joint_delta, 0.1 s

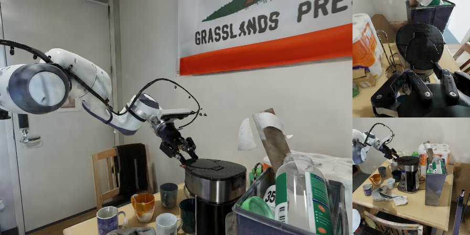R joints 21 47 -1 -65 -54 83 -61, 702 24 311, -2 -87 -50, -100 3 0, 50. Camera 252 -466 540, 62 78 -12, 78 -62 0

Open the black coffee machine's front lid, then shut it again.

R493486505489507510493460
